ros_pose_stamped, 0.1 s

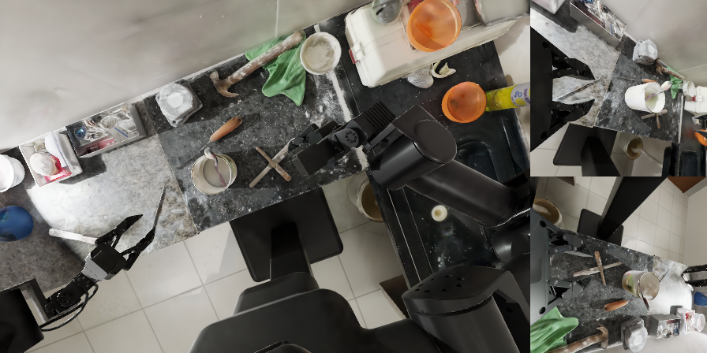R 240 -154 161, -10 48 -87, 98 20 0, 43. L 206 312 135, 30 -47 -83, -92 -39 -11, 44. Camera 286 -99 880, -9 6 -99, -34 -94 -3
right_pose: {position: {x: 0.2400, y: -0.1536, z: 0.1615}, orientation: {x: -0.613, y: -0.747, z: -0.160, w: 0.198}}
right_gripper: {position: 0.0433}
left_pose: {position: {x: 0.2063, y: 0.3115, z: 0.1349}, orientation: {x: 0.788, y: -0.542, z: 0.270, w: 0.115}}
left_gripper: {position: 0.0435}

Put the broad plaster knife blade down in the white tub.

right_pose: {position: {x: 0.2400, y: -0.1539, z: 0.1615}, orientation: {x: -0.614, y: -0.747, z: -0.160, w: 0.198}}
right_gripper: {position: 0.0438}
left_pose: {position: {x: 0.1765, y: 0.4179, z: 0.0874}, orientation: {x: 0.708, y: -0.687, z: 0.153, w: 0.058}}
left_gripper: {position: 0.0436}
